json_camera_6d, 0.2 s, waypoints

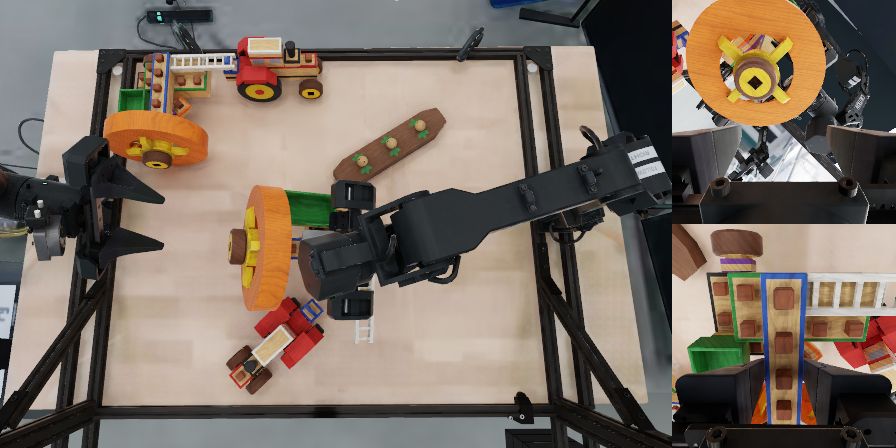R -4 41 609, -39 8 92, -3 99 -10, 32. L -235 -2 511, 97 20 17, 26 -79 -55, 70. Camera 805, 0 -20 -98
{"right": {"position": [-0.004, 0.041, 0.609], "rotation": [0.918, 0.067, 0.390, -0.032, 0.995, -0.097], "gripper": 0.032}, "left": {"position": [-0.235, -0.002, 0.511], "rotation": [-0.030, -0.580, 0.814, 0.260, -0.791, -0.554], "gripper": 0.070}}

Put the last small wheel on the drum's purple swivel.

{"right": {"position": [0.014, -0.018, 0.629], "rotation": [0.931, 0.197, 0.308, -0.172, 0.979, -0.109], "gripper": 0.000}, "left": {"position": [-0.232, -0.001, 0.514], "rotation": [-0.044, -0.590, 0.806, 0.273, -0.783, -0.559], "gripper": 0.072}}
